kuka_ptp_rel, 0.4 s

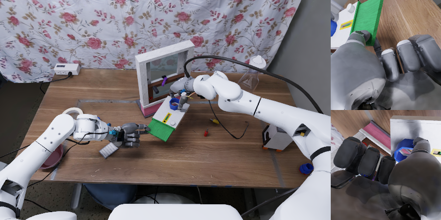R joints 24 -50 -88 -109 -16 -19 40, 589 -49 204, -5 -7 -100, -94 -33 7, 45, tips -43 -141 234, -40 -198 236, -13 -144 135, 8 -147 132, 29 -154 129. L joints 36 60 27 -112 -126 56 43, 465 78 171, 6 -100 -7, -4 7 -100, 7, tips -53 157 221, -55 172 222, -25 147 126, -5 153 128, 13 161 121. Camera -9 17 968, 59 -1 -81, 1 -100 2

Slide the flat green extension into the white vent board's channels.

R: PTP_REL {A1 0.01, A2 -0.02, A3 0.01, A4 0.06, A5 0.05, A6 0.02, A7 0.05}
R: GRIP(0.0)
L: PTP_REL {A1 0.28, A2 0.43, A3 -0.14, A4 -0.59, A5 -0.39, A6 -0.34, A7 0.13}
L: GRIP(29.9)
L: SET_thumb({thumb_x -5.2, thumb_y -9.0, thumb_z 3.3})
L: SET_index({index_x -4.1, index_y 11.0, index_z 3.3})
